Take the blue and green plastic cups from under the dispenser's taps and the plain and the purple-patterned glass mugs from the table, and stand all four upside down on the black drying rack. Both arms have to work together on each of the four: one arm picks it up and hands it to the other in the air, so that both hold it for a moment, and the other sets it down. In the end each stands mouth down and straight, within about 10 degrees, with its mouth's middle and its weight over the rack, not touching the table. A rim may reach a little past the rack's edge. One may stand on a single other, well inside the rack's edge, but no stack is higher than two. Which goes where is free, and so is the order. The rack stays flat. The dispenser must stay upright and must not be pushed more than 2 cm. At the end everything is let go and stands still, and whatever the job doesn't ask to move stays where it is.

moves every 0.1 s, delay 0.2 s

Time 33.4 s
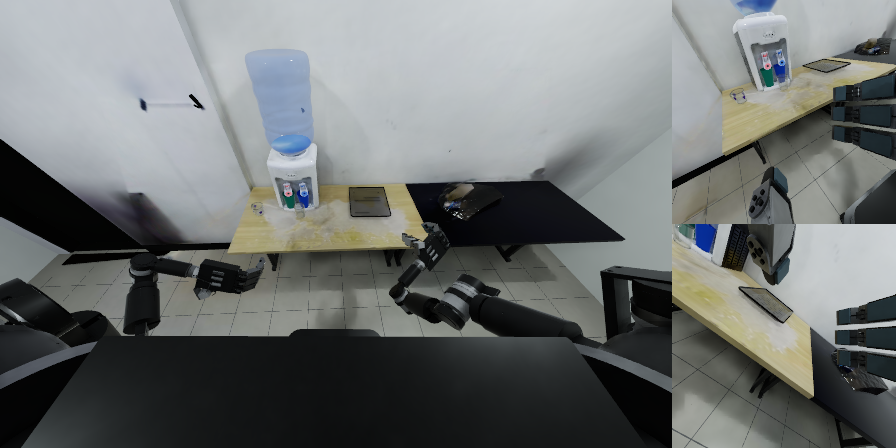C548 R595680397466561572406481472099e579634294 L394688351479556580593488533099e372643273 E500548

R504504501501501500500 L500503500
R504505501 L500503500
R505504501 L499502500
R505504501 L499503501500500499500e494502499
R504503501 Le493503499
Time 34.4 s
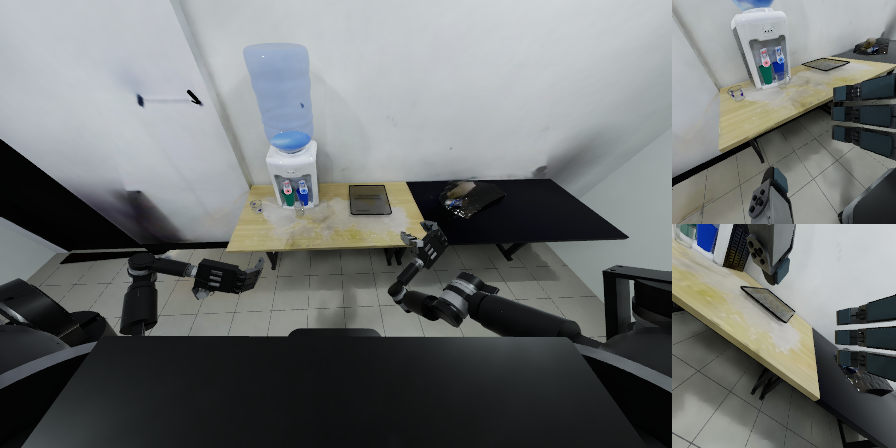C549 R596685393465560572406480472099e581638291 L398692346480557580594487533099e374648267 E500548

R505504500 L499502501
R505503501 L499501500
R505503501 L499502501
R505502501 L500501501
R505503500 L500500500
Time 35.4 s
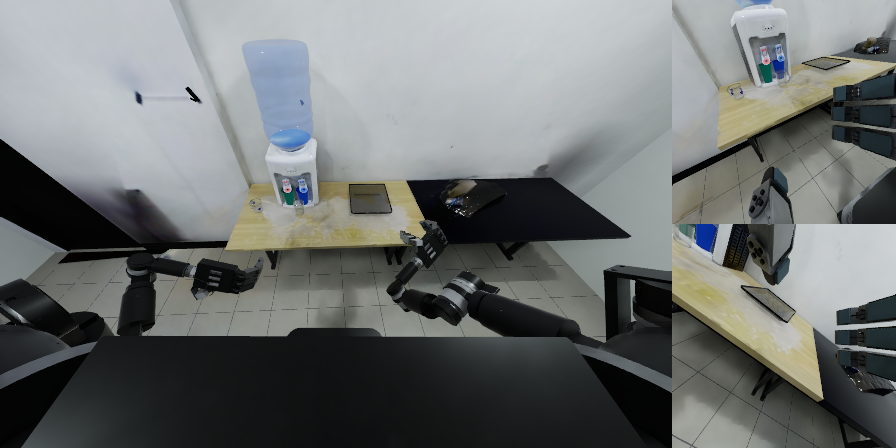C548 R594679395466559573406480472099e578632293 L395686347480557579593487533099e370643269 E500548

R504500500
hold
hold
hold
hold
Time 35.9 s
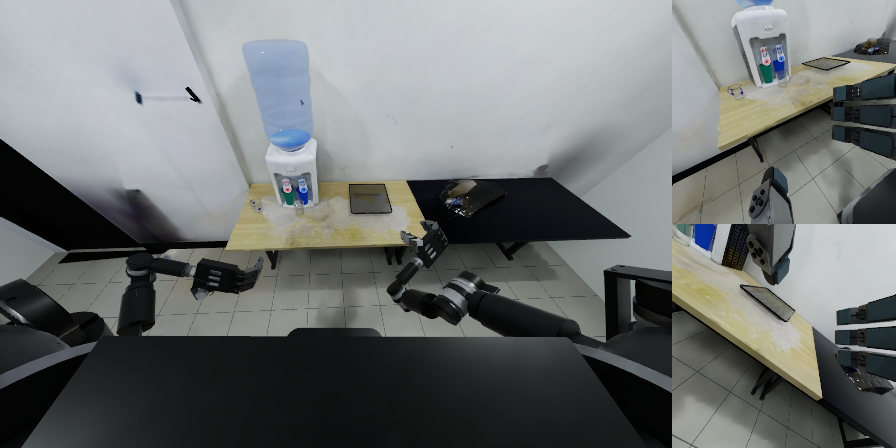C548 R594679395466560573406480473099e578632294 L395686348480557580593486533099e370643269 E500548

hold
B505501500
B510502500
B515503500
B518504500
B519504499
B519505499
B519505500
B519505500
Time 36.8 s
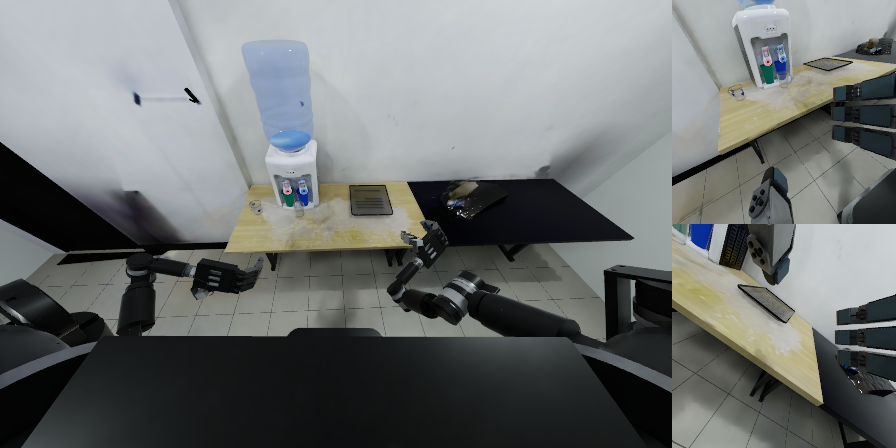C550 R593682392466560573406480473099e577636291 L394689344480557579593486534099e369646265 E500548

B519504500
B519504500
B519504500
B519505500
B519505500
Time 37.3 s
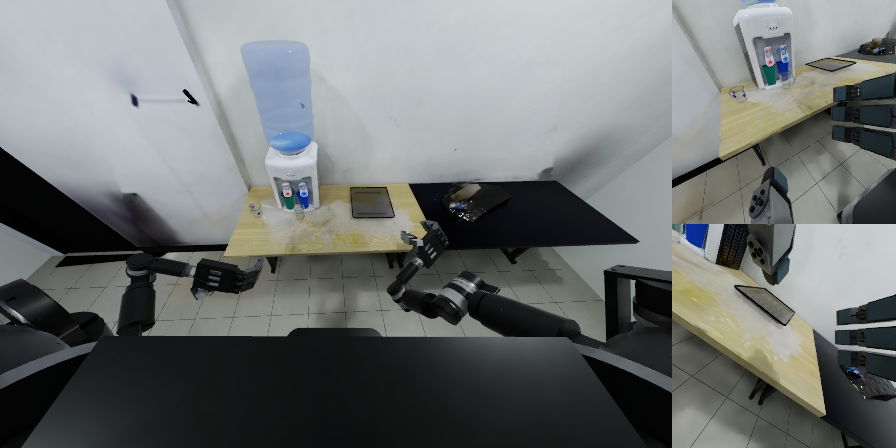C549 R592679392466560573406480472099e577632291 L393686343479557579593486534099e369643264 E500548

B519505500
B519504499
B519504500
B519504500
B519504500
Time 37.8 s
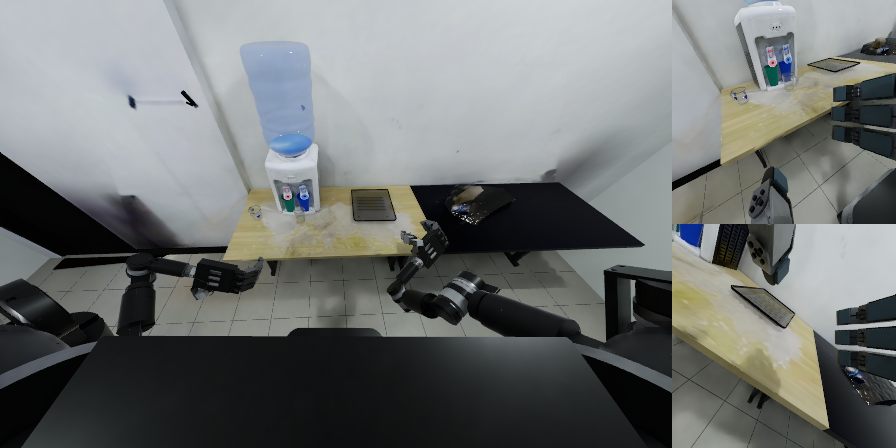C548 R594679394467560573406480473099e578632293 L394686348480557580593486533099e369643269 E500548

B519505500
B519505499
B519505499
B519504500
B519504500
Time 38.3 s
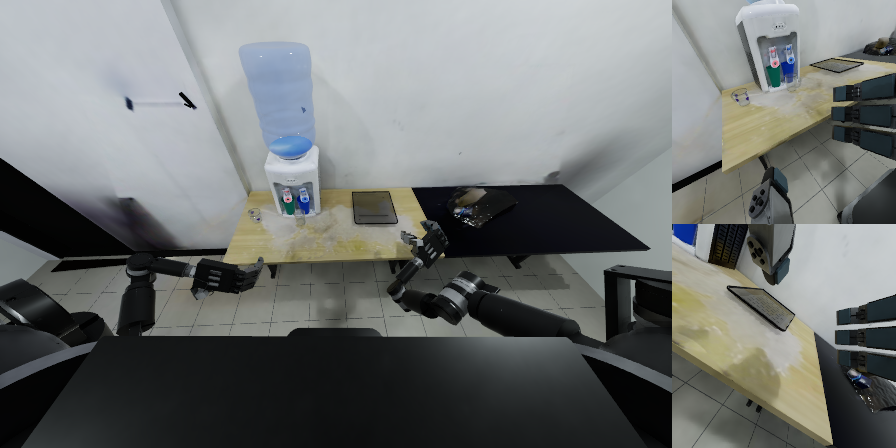C549 R596679392466560573406480472099e581632291 L397686343479557579593486534099e373643264 E500548

B519504500
B519505500
B519505500
B519505500
B518504500
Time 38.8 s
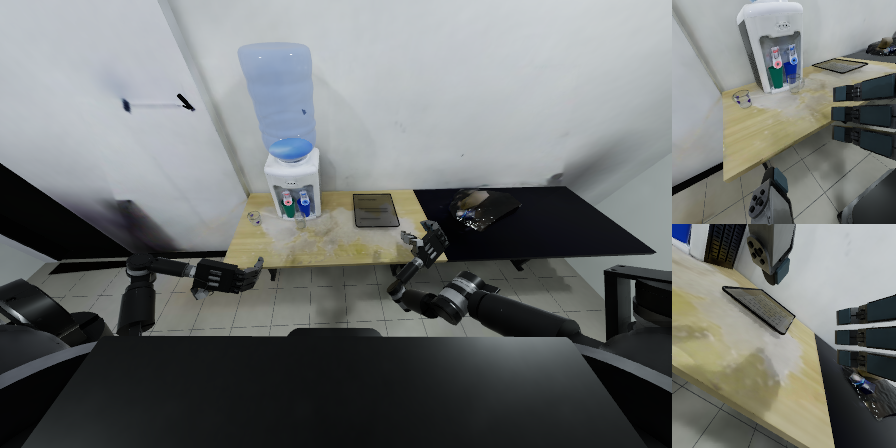C548 R599679395466560573406480473099e583633293 L400686346480557579593486534099e375643267 E500548

B518504500
B518504500
B519505500
B519505500
B519505500
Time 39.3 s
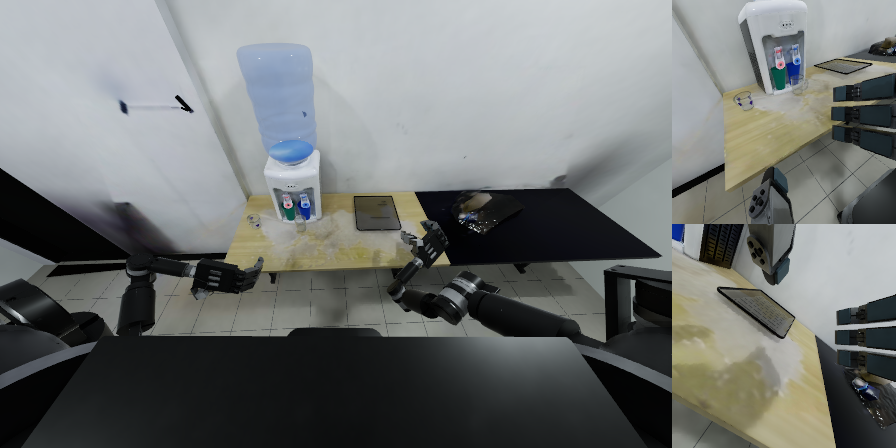C548 R593679395465560572406480472099e579632293 L394686344479557579593486535099e370643265 E500548

B519504499
B519504499
B519504500
B519504500
B519505500
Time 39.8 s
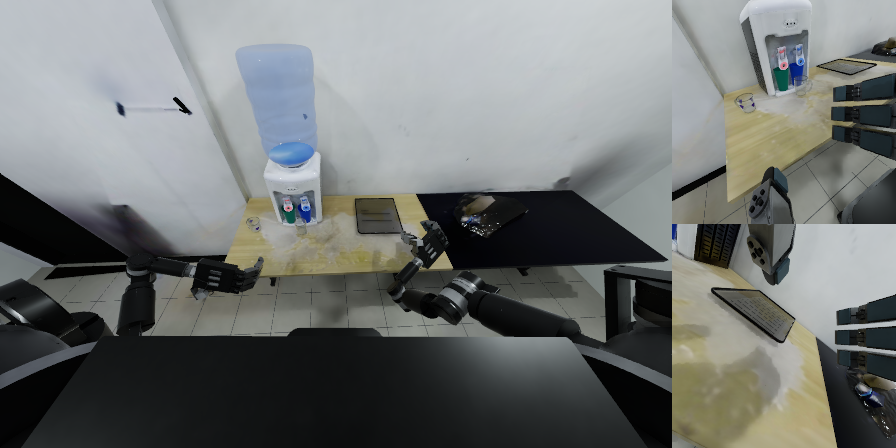C549 R594680392466560573406480473099e578634291 L395688344480557580593486534099e370644265 E500548

B519505500
B519505500
B519505500
B519504500
B519504499
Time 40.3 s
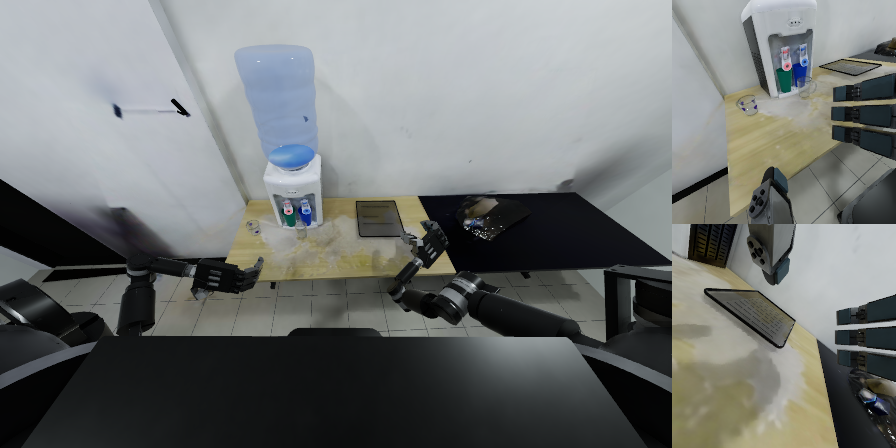C548 R593676397466560573406480472099e579629296 L395683348479557579593486534099e370640269 E500548

B519504500
B519504500
B519505500
B519505500
B519505500
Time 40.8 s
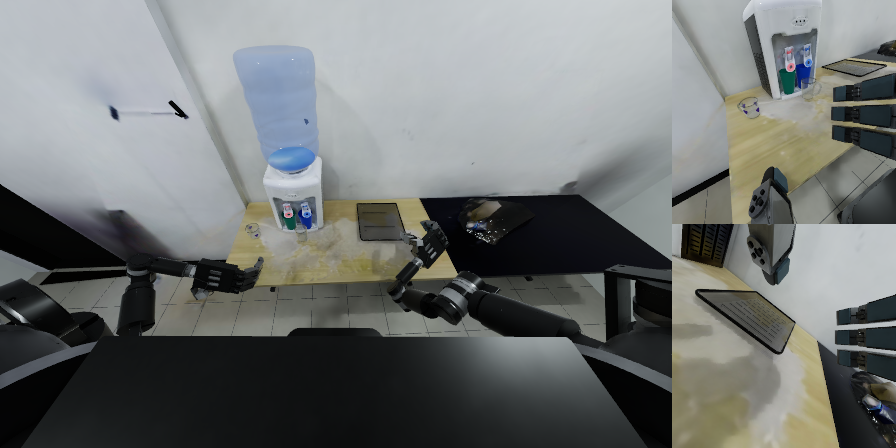C549 R594679391466560573406480472099e579633289 L395687342479557579593486534099e371643262 E500548

B519504499
B519504499
B519504500
B519504500
B519505500
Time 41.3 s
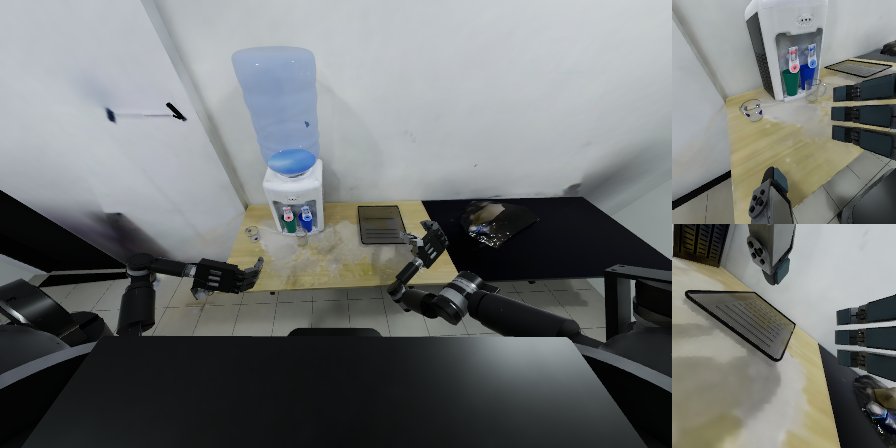C549 R594678393466560573406480473099e578631292 L394685346480557580593486533099e369642267 E500548

B519505500
B519505500
B519505500
B519504499
B519504499
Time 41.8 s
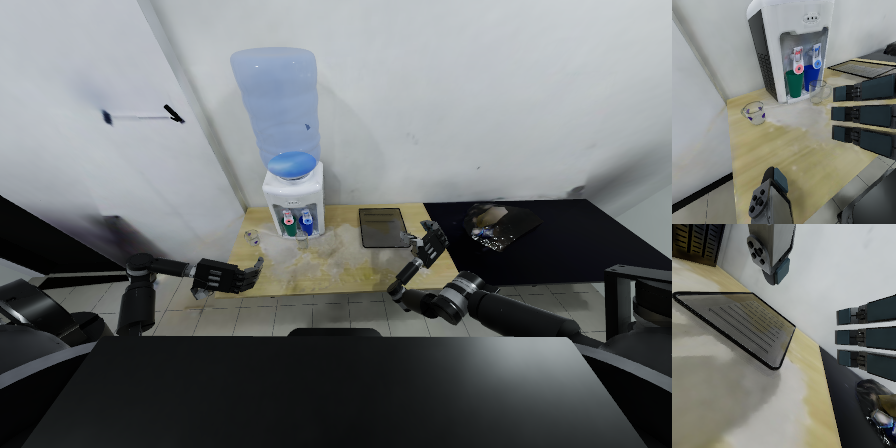C548 R595677396466560573406480472099e580630294 L396684346479557579593486534099e372641267 E500548

B519504500
B519504500
B519505499
B519505499
B519505500
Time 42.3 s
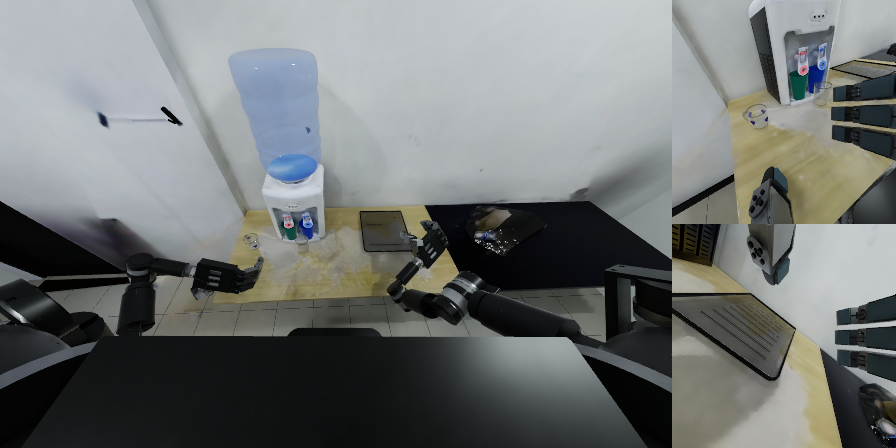C549 R595680393466560573406480473099e579634291 L396688345480557579593486534099e371644266 E500548

B519504500
B519504500
B519504500
B519505500
B519505499
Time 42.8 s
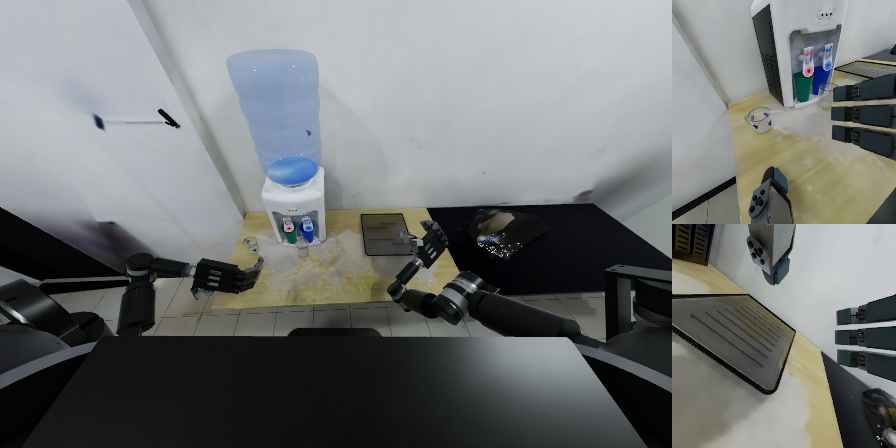C549 R593680394466560573406480472099e578633293 L394687345479557579593486534099e369644266 E500548

B519505499
B519504500
B519504500
B519504499
B519504499
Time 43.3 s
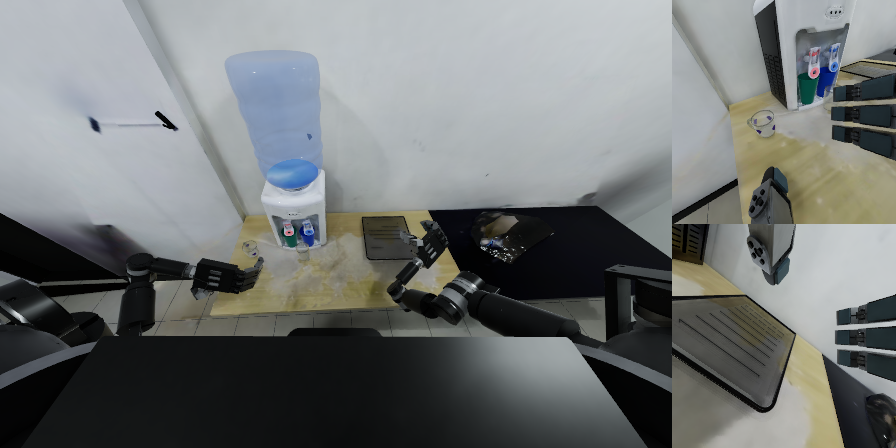C549 R595680394466560573406480473099e579634292 L396687345480557580593486534099e371644267 E500548

B519505500
B519505500
B519505500
B519505500
B519504499
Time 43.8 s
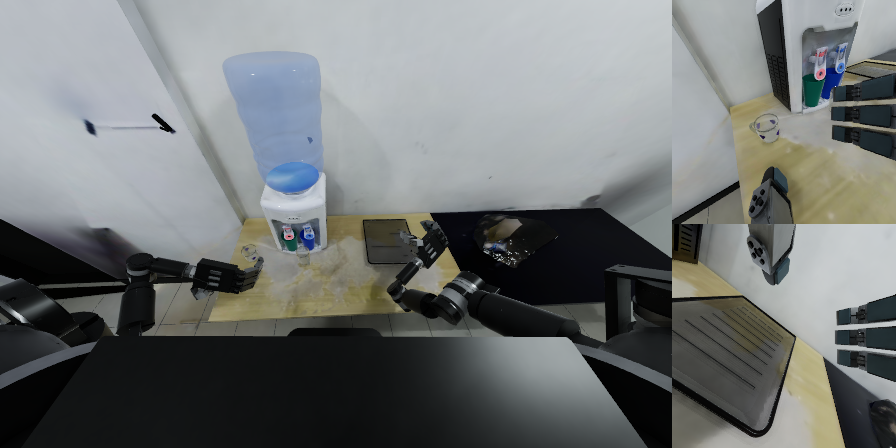C547 R594678402466560573406480473099e578631300 L395685353480557579593486534099e370642274 E500548

B519504499
B519504500
B518504500
B518505500
B518505500
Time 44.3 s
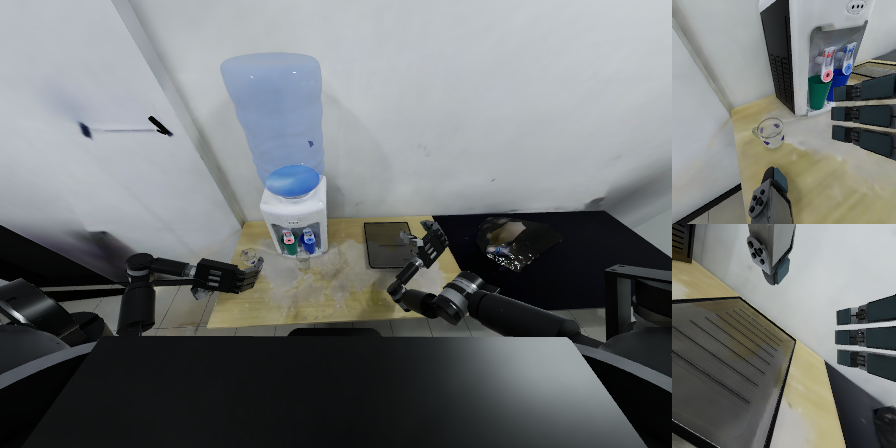C549 R589675393466560573406480473099e573629292 L390682345480557580593486534099e365639266 E500548

B519505499
B519504500
B519504500
B519504499
B519505499
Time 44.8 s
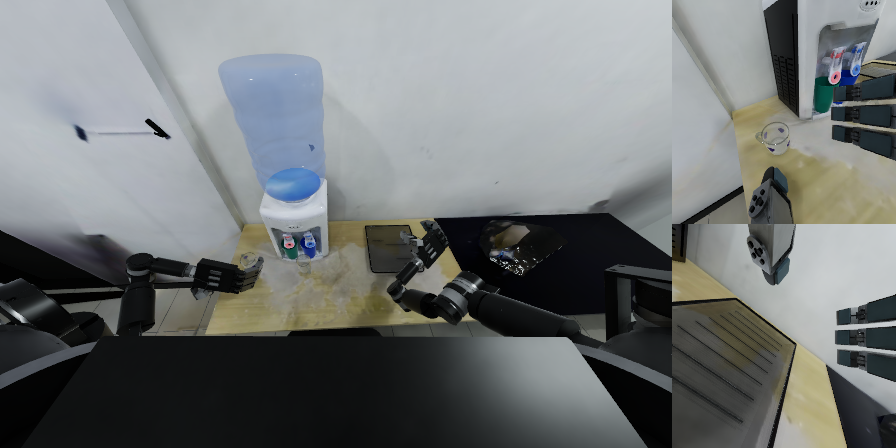C549 R588678394465560572406480471099e574631292 L390685342478557579592486535099e367641262 E500548

B519505500
B519505500
B519504500
B519504499
B519504499
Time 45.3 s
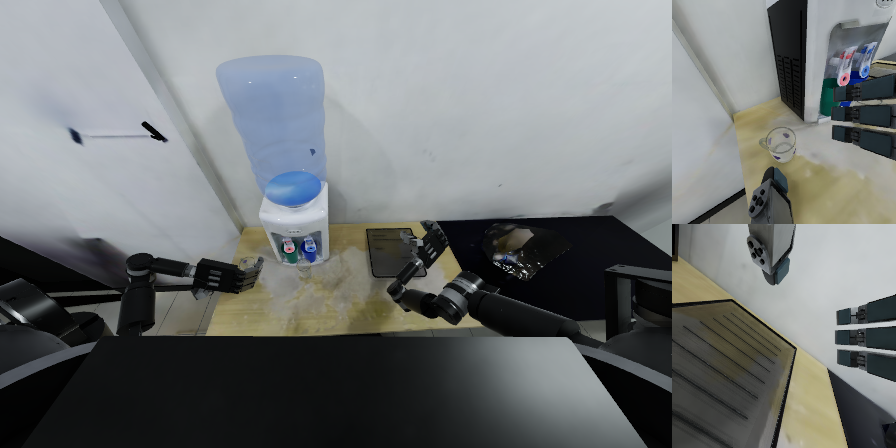C549 R592677394466560573406480473099e576630292 L393684346480557580593486533099e368640267 E500548

B519504500
B519505500
B519505499
B519505500
B514504500
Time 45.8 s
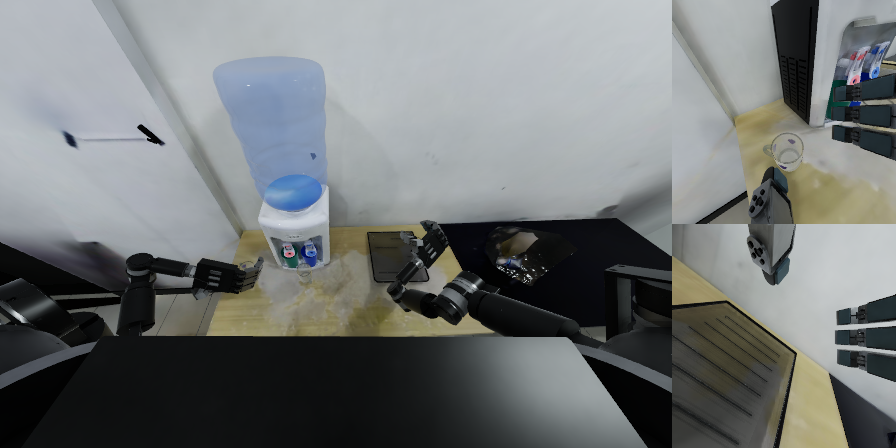C549 R591675392466560573406480473099e576628290 L392682344480557579593486534099e368639264 E500548

B509502500
hold
hold
hold
hold
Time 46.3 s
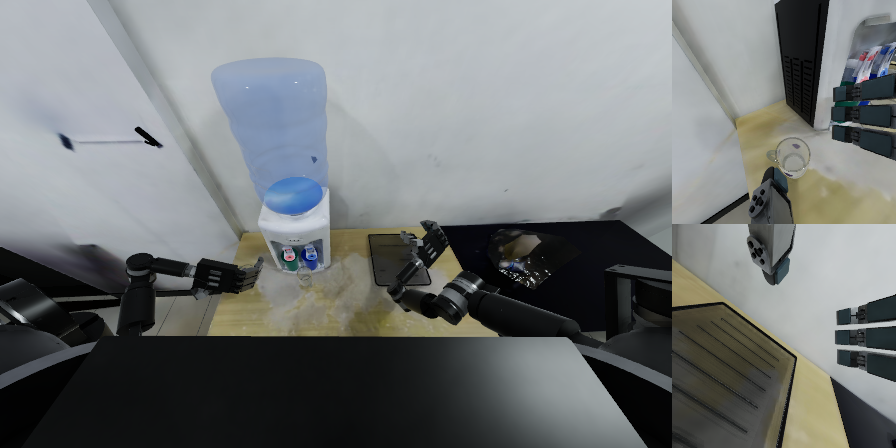C548 R593678396465560573406480472099e578632294 L394685346479557579593486535099e370642266 E500548

L500507502
L500512504499500499500
L499514504
L499513504
L499513504
L499510503
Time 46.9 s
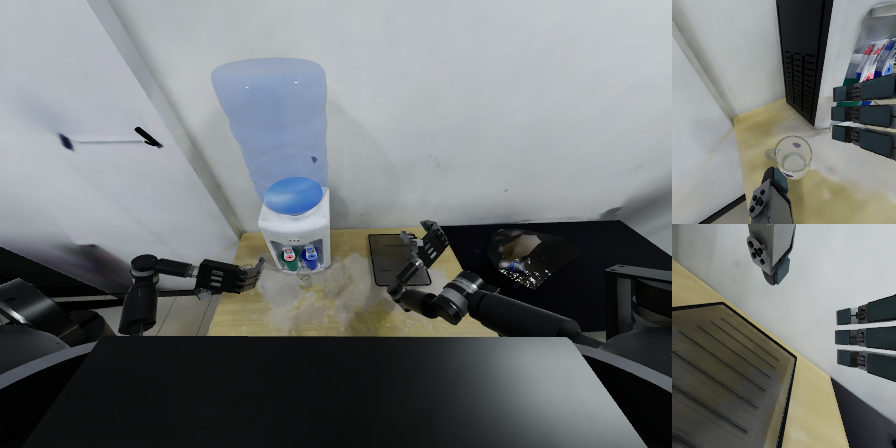C549 R598679391467560573406480473099e582632290 L399690346481558579593485533099e373642267 E500548

L500510502
L500513503
L499514504
L499513504
L499513504
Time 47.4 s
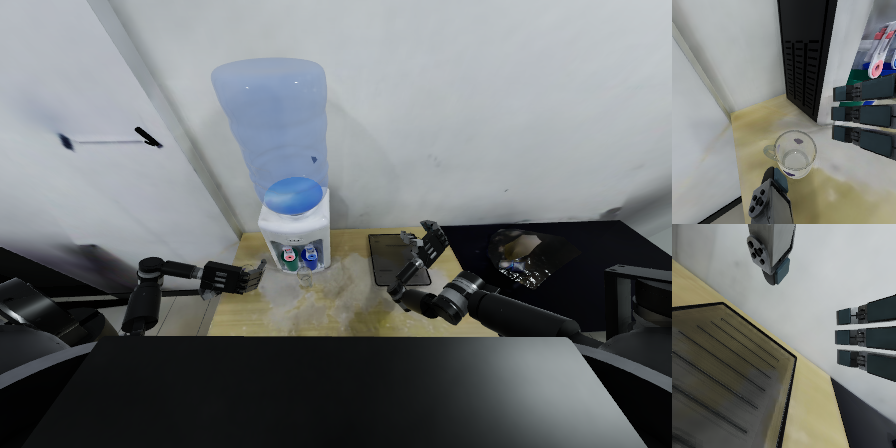C549 R598679391467560573406480473099e582632290 L399696347481558579593485533099e373642269 E500548

L499510503
L499509505
L498510508
L498511508
L498511508
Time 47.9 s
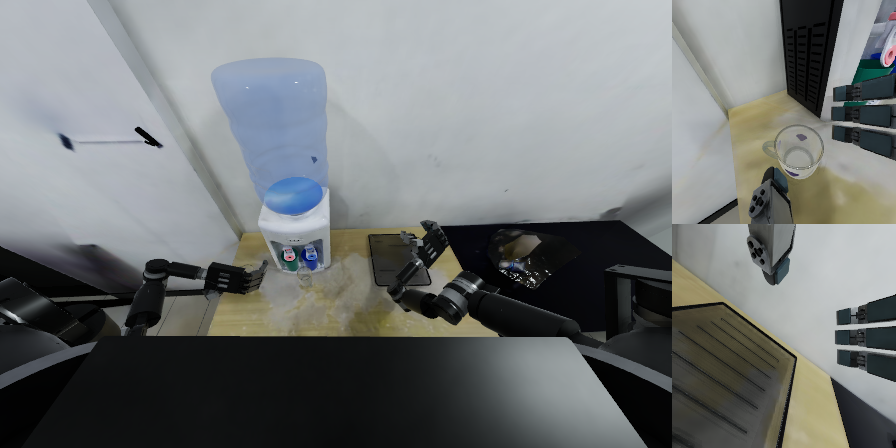C549 R598679391467560573406480473099e582632290 L398702350481558579593485533099e372641272 E500548

L498510507
L498508506
L499507505
L501503504500500500477
L504500503500500500477
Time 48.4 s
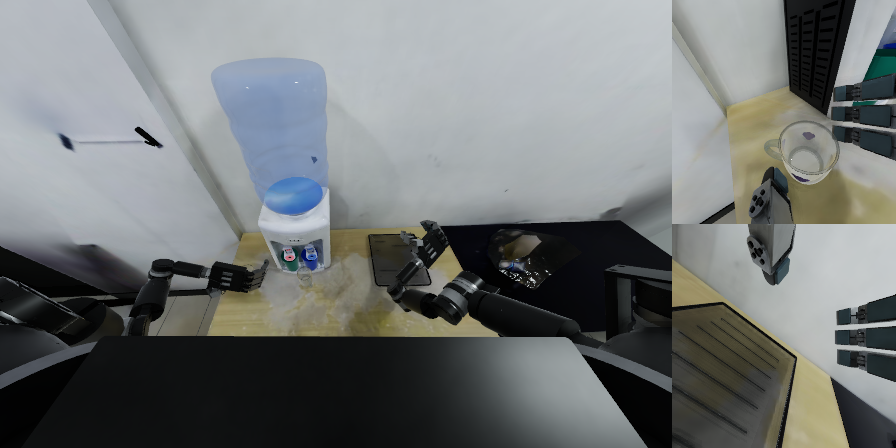C549 R598679391467560573406480473099e582632290 L397708354481558579593485533099e372639278 E500548

L503500502500500500479
L501500500500500500474
hold
hold
hold
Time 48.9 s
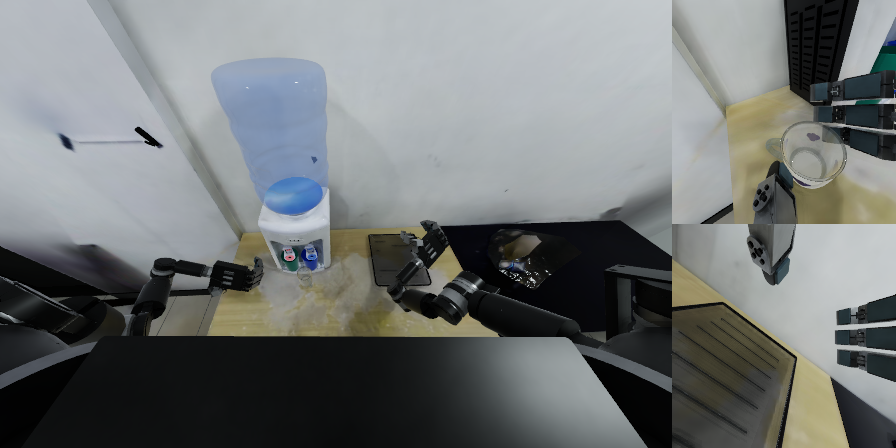C549 R598679391467560573406480473099e582632290 L398708355480558579593486533051e372639279 E500548

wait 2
L500495500
L500489500
L501481489
L502476477
L501476472
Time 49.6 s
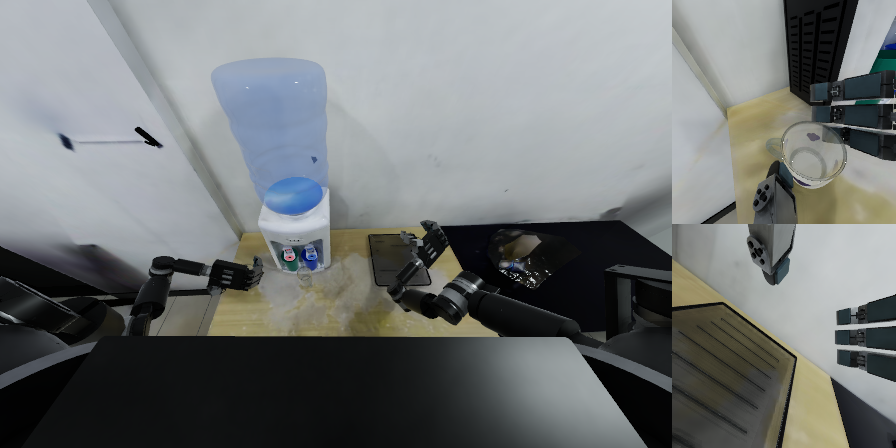C549 R598679391467560573406480474099e582632290 L398705354480558579593487533051e372640277 E500548

L501477471
L502476472
L502476472
L501487484
L500498495
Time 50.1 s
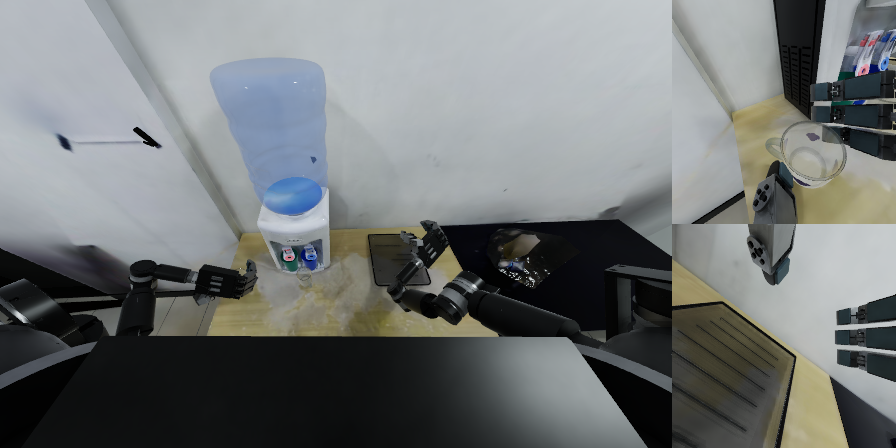C549 R598679391467560573406480473099e582632290 L398692341480558579593486534051e373643263 E500548

hold
hold
hold
L509501500500500497500e504502499
L533500499500499491500e513504494
L563496497499498483500e526506489
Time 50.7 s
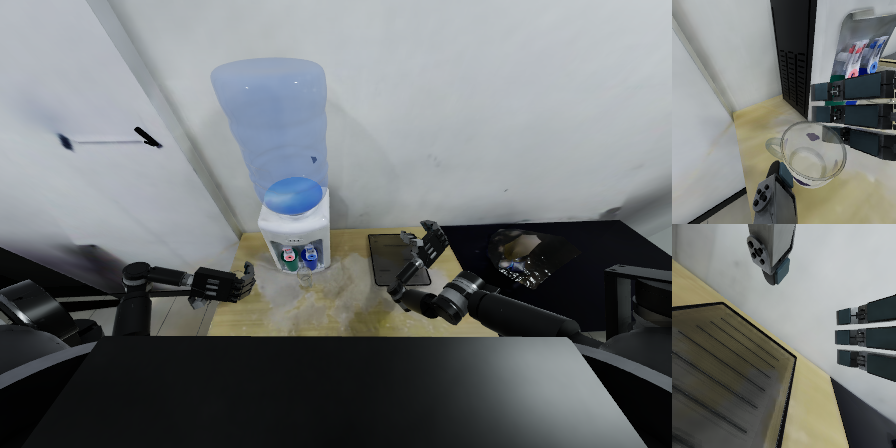C549 R598679391467560573406480473099e582632290 L399689337481558579593486533051e375643258 E500548

L588489496498497475500e537507486
L606477495497496470500e546506483
L614462493495495466500e552503482
L613448493493495464500e553499483
L604439494492496464500e552495485
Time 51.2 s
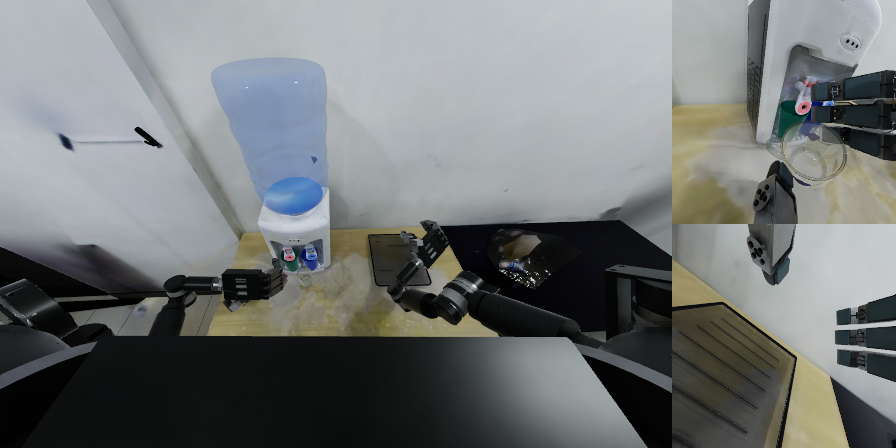C549 R598679391467560573406480473099e582632290 L441682334502565576578451540051e391646252 E500548

L589435494491497467500e547493488
L571439495490498472500e540491489
L550451497492498478500e531492492
L528470497495499487500e518495496
L510488499498500495500e507498499
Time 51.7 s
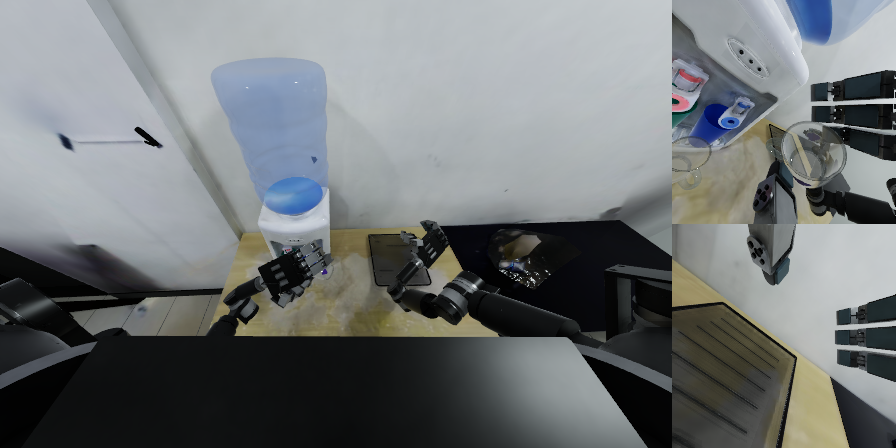C549 R598679391467560573406480473099e582632290 L489650331537565566537424554051e415643245 E500548

L502498500
hold
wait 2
R498501500500499501500e501501499
R494502501500497502500e503503496
R489504502500495502500e505506493
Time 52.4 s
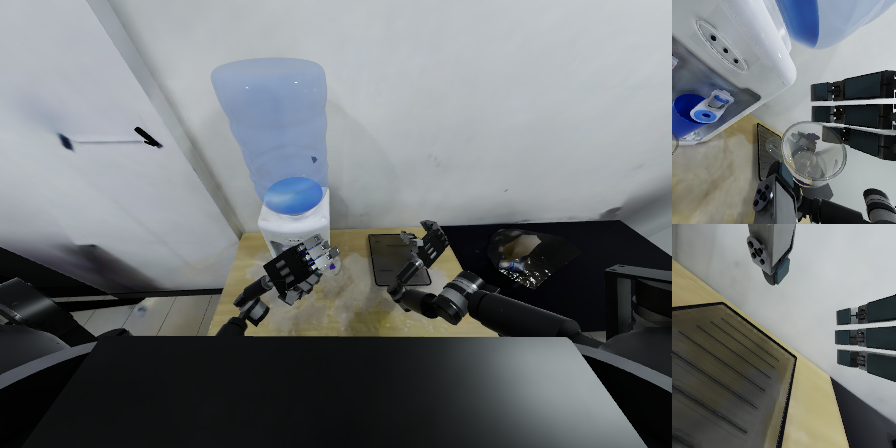C549 R598679391467560573406480473099e582632290 L494645330542564564530424557051e419642244 E500548

R484505501500493503500e506506492
R479505501500492504500e508509488
R473504500501490505500e509509486
R468504497500488505500e513511482
R463502494500486505500e518514477
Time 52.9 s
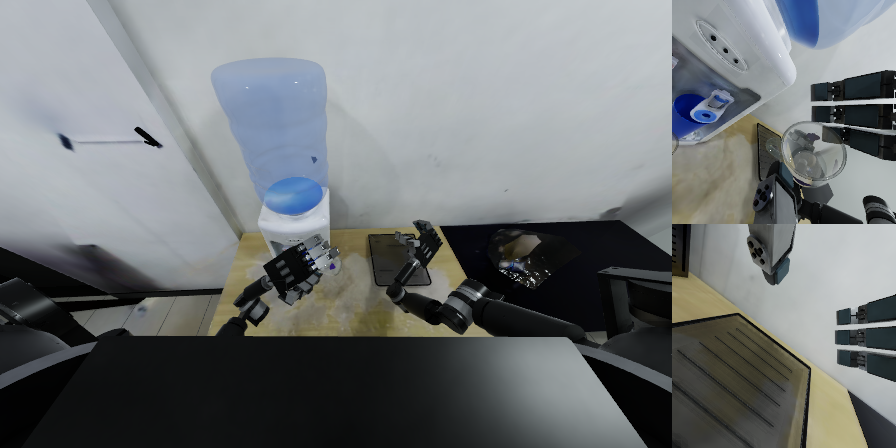C549 R590680392455556569411474463099e586636284 L494645330542564564530424557051e419642244 E500548

R460499489500484505500e518512475
R456495484500483505500e518512472
R454493477500483505500e519511471
R451489471500482504500e521510471
R450484466501481504500e521508471
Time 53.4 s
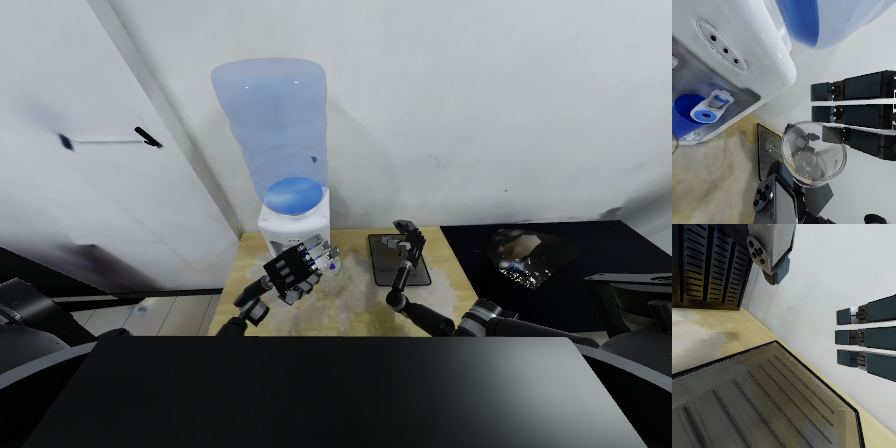C549 R567678387431550553429466439099e595643271 L494645330542564564530424557051e419642244 E500548

R450480461501481504500e521506470
R451475456501481503500e522504470
R455473451502482503500e522503470
R459471448502482503500e521501472
R464469448502483502500e521499473
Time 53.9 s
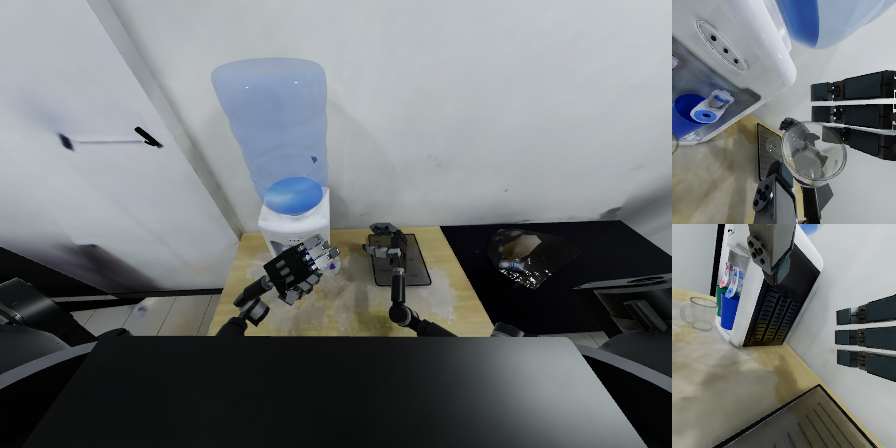C549 R540666367414543527457463418099e606646255 L494645330542564564530424557051e419642244 E500548

R468467448502485502500e519498475
R473470451502487501500e517497478
R479472455502488501500e515497481
R484476461502490501500e513497483
R488479468502492501500e510497487
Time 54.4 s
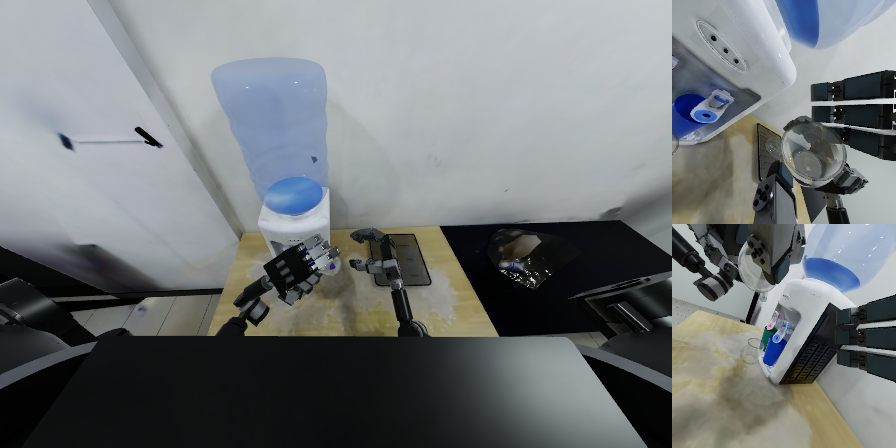C549 R524650342408539504481466408099e615645243 L494645330542564564530424557051e419642244 E500548

R492485477501495501500e508498491
R495492487500497500500e504499495
R498498495e502500498
hold
hold
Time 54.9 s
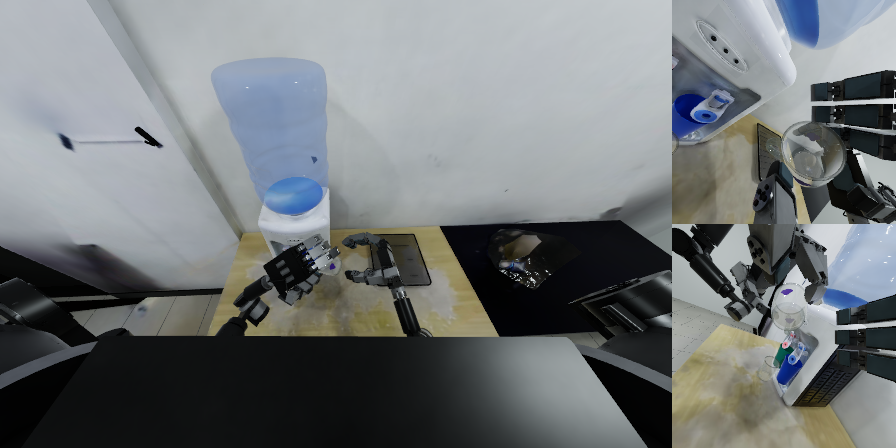C549 R517640327408537493494468405099e620644237 L494645330542564564530424557051e419642244 E500548

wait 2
R493505501500500501500e492502503
R475514500500500502500e475505509
R461519497501499503500e464506513
R466511495502499503500e470504511
R485503498e486501505
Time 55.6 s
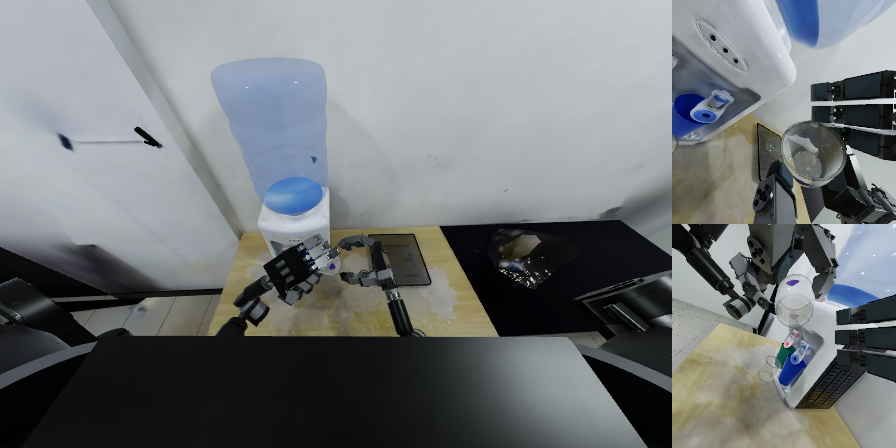C549 R511645327407536493495468405099e616645238 L494645330542564564530424557051e419642244 E500548

R496500499
hold
hold
hold
R500501501500500500460
R500501502500500500460
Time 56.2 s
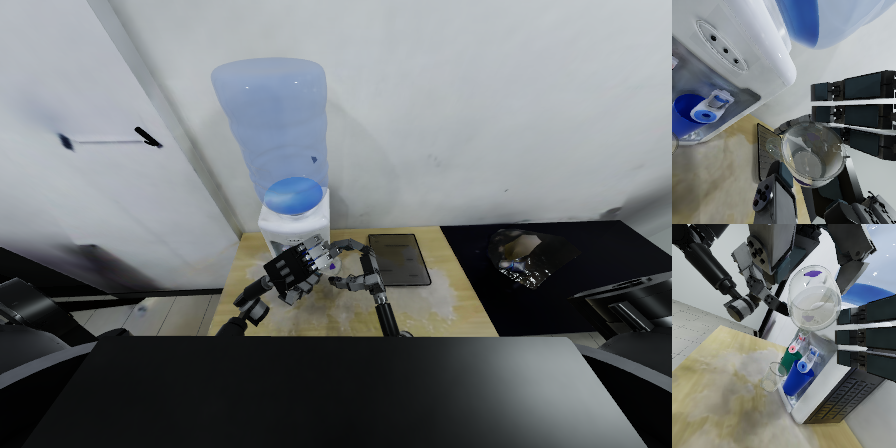C549 R504647325407535492497469405099e609645241 L494645330542564564530424557051e419642244 E500548

R500501502500499500495 L499501502
R500501502500499500489
R500501503
R500501503
hold
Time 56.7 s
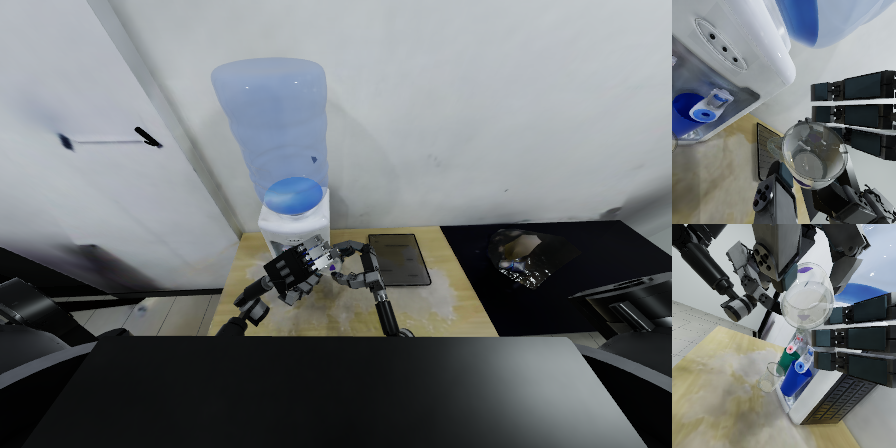C549 R504646327406534492497469405050e609645242 L494645330542564564531423557051e419642244 E500548

hold
hold
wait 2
L500501499500500500540
L500502499500500500540
L499502499500500500529
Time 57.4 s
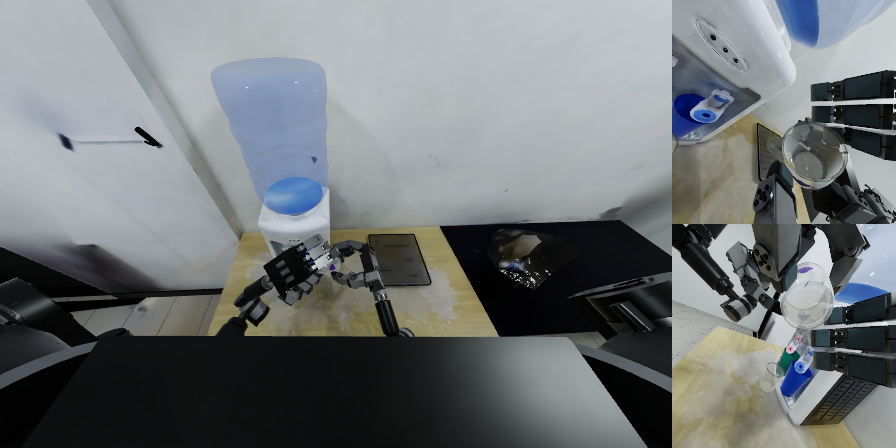C549 R504646327406534492497469405049e608646242 L494645330542564564530423557064e419642244 E500548

L499502498500500500518
L500502498500500500505
L500503498
L499503498
hold
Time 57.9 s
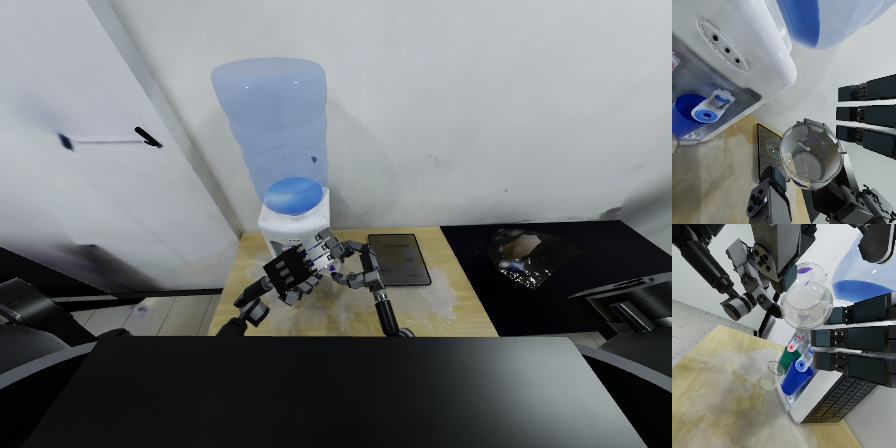C549 R504647327407535492497469405049e609646242 L494645330542564564530423557107e419642244 E500548

hold
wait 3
R504504504500500497500e505501501
R517512514502499490500e521501508
R534521526504497482500e540500516
R549525534505496476500e554496521
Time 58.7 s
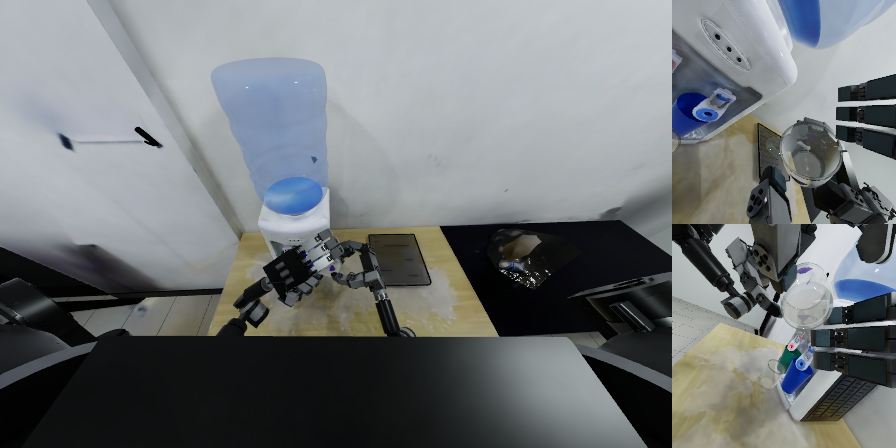C549 R504648328407537491497469405049e609646243 L494646330542564564530423557107e419642243 E500548

R558523535507495471500e562490523
R562519532508494469500e564484523
R559514526507494471500e558480520
R549509519506495476500e545481515
R531505510504497485500e527487509
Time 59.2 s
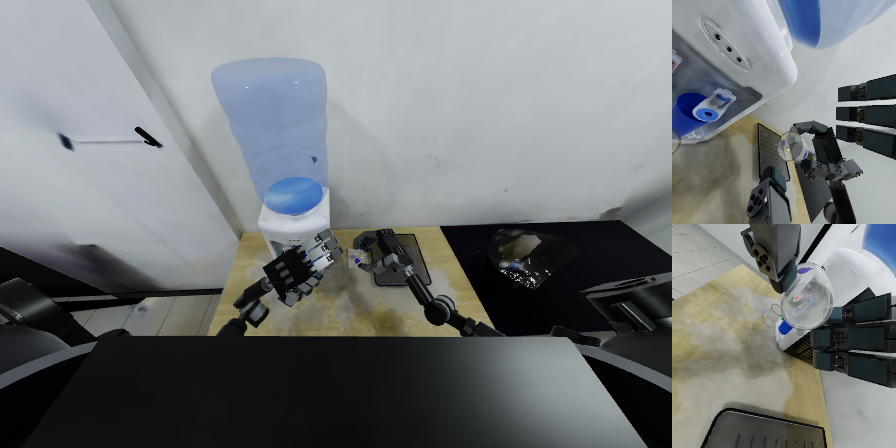C549 R530659343434575491494482402049e637642253 L494646330542564564530423557107e419642243 E500548

R512503503502499494500e511495503
R502501501
hold
hold
hold
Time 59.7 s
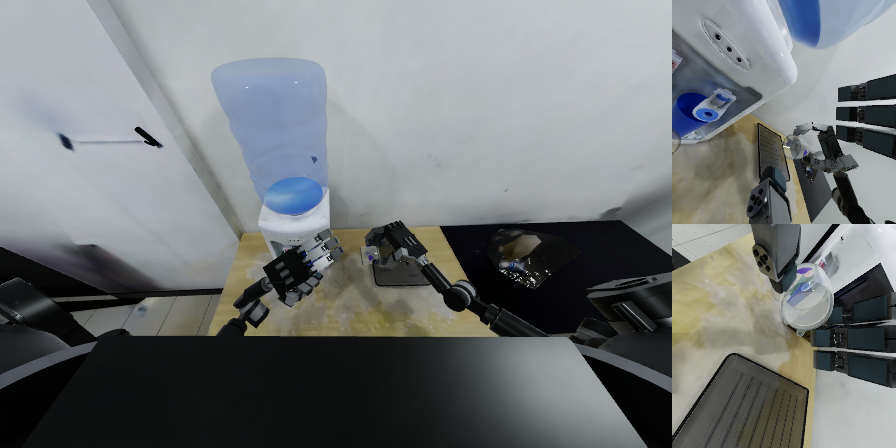C549 R544660349454588494494490401049e650636258 L494646330542564564530423557107e419642243 E500548

hold
R502508500501499495500e501500501
R510528499504496481500e508496507
R526552501509492464500e517490515
R548566508513490453500e522485520
R573569516515490445500e525481521
R592558523515491444500e525479519
R597541526513493449500e523479515
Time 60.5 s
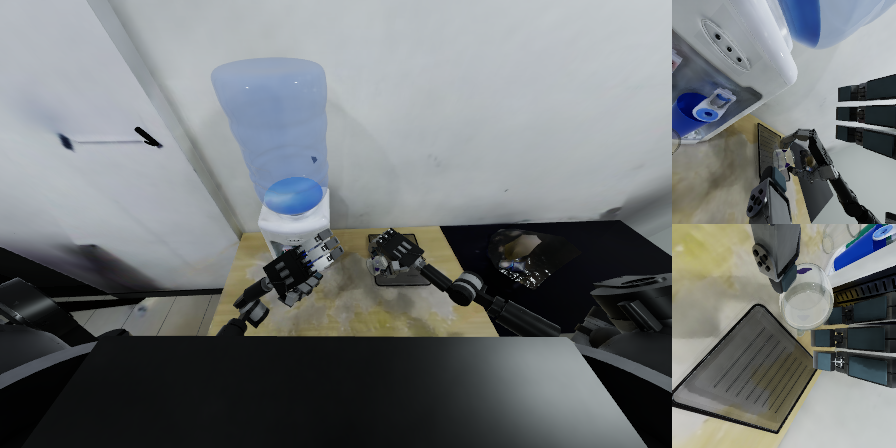C549 R559683350511599506506505400049e657632263 L494646330542564564530423557107e419642243 E500548

R585523524510496460500e518483510
R555509515505498476500e512489506
R524501508503498489500e505495503
R503501500
hold
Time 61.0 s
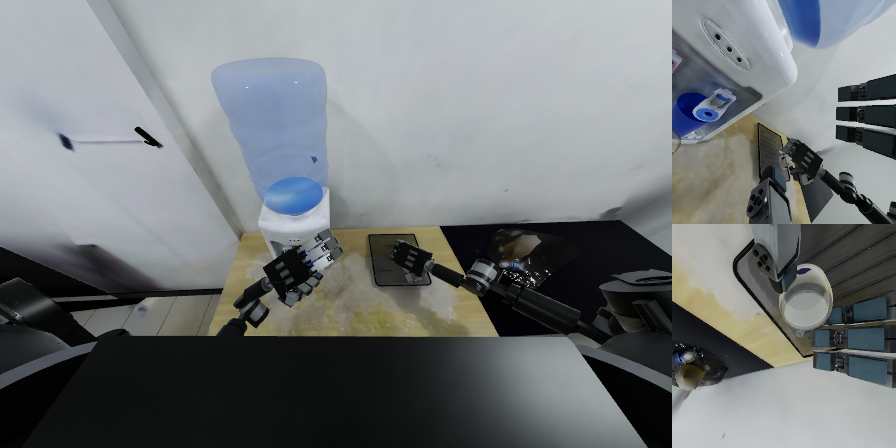C549 R599699361572565526523513404049e666623270 L494646330542564564530423557107e419642243 E500548

hold
hold
R499506501500500499500
R499512501499500498500
R498514501498500498500
R498514501
